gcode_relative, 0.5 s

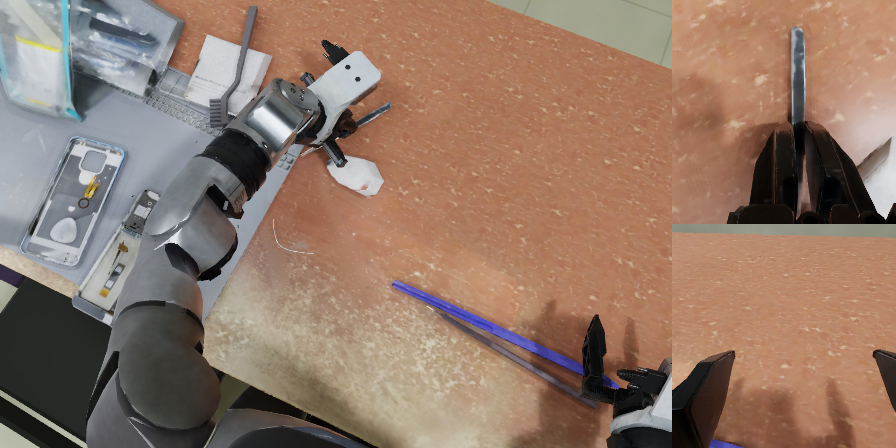R 297 -205 89, 90 27 -35, 27 -96 -4, 81. L 399 194 12, 50 -26 -83, -46 -89 0, 6. Camera 65 27 731, 27 15 -95, 49 -87 0

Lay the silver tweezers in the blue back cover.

T2 G91 G1 X2.1 Y-0.4 Z15.7 A-0.1 B0.1 C0.0 S0.0
